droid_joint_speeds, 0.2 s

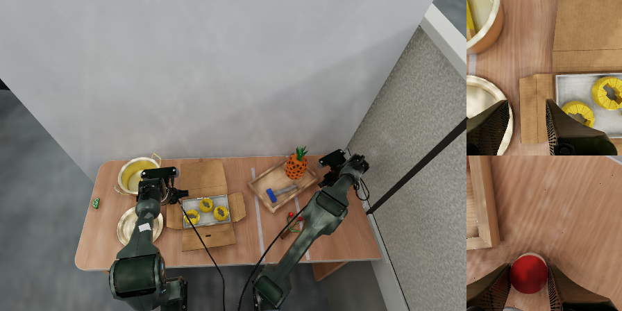R joints -43 136 -110 14 62 -75, 408 -449 19, 25 10 -96, 46 -89 3, 31. L joints 4 80 -50 0 46 0, 294 184 124, 32 3 -95, 10 -100 0, 34. Camera -122 -37 1001, 56 -2 -83, -3 -100 0

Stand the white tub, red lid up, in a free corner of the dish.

[0.01, -0.26, 0.02, -0.02, 0.12, 0.04, 0.79, -0.01, 0.00, 0.00, 0.02, 0.00, -0.02, 0.66]
